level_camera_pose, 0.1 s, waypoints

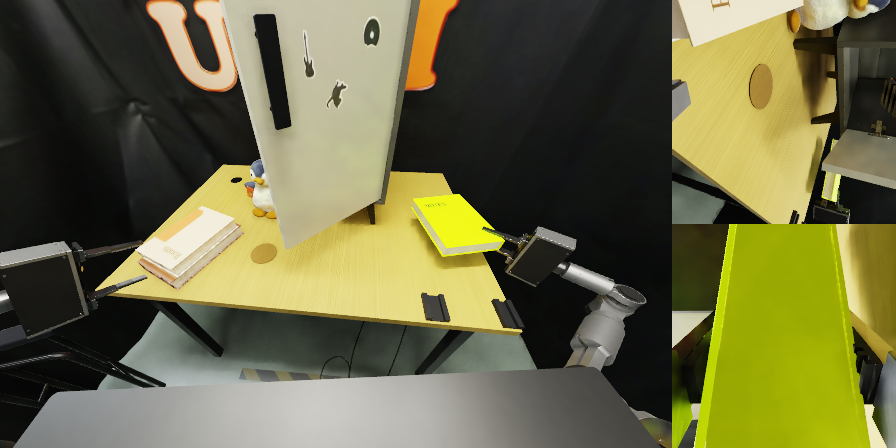R 446 481 469, -74 2 67, 1 100 -1, 39. L -474 408 320, 50 40 77, 25 -92 32, 92. Base. Head -2 42. Camera 578, -1 67 74, 100 1 0
R612620367426502567501600499039 L382602330550540577525408532092 B500500500 E500500

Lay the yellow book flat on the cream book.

R609619366426502567501600499000 L383602329554539575525408530092 E500499
